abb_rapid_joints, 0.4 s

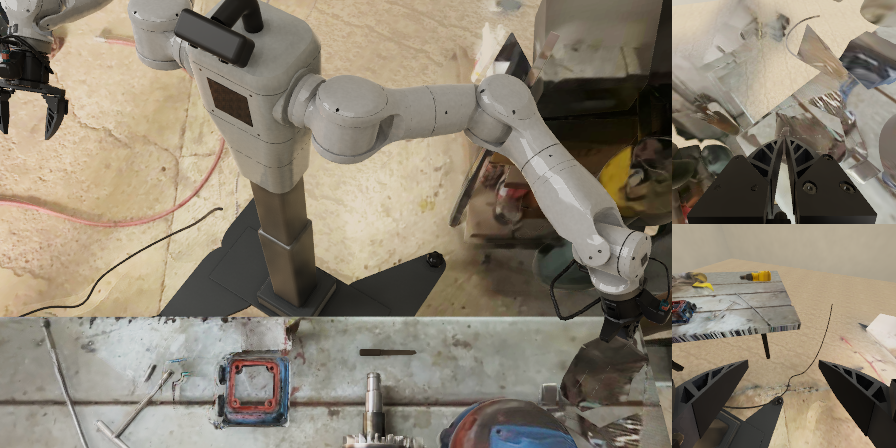R joints 12 56 -6 -129 54 32 49, 256 -415 239, 75 30 -59, 39 -92 1, 89. L joints 165 -49 -171 -79 -109 49 38, -39 825 130, 4 54 -84, 99 -13 -4, 9. Camera 515 507 1171, -39 -25 -89, -53 85 0
T_ROB_R: MoveAbsJ [11.6,56.3,-5.6,-128.6,54.4,32.1,49.3], vmax, fine, tool0;
T_ROB_R: g_MoveTo 89.3;
T_ROB_L: MoveAbsJ [165.5,-48.5,-170.7,-79.0,-109.3,49.4,38.1], vmax, fine, tool0;
T_ROB_L: g_MoveTo 8.9;

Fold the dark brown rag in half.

T_ROB_L: MoveAbsJ [164.0,-45.7,-169.9,-80.9,-115.0,47.5,47.5], vmax, fine, tool0;
T_ROB_L: g_MoveTo 0.0;
